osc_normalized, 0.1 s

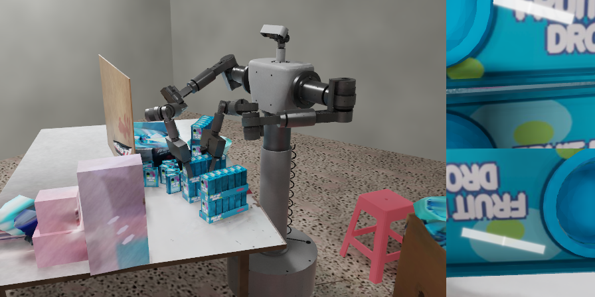R 478 -103 152, -27 2 -96, 9 100 0, 94. L 370 -95 149, 24 -9 -97, -10 -99 6, 94. Camera 1334 1479 922, -53 -78 -34, -83 56 0

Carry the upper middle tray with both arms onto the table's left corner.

[0.000, 0.000, -0.008, 0.000, 0.000, 0.000, -0.98, -0.001, 0.001, -0.009, 0.000, 0.000, 0.000, -1.00]
